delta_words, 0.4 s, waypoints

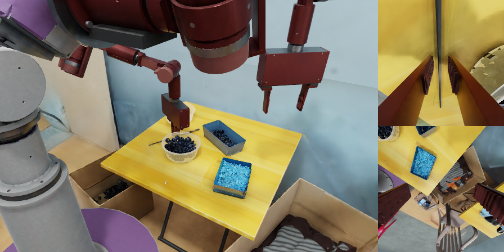R 262 354 665, 0 100 0, 99 0 14, 92. L -56 638 947, 0 100 0, 49 0 -87, 20. Camera 654, 0 53 85, 100 0 0

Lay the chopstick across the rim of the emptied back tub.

R right 0 L down 5 tipaway 0 open 1
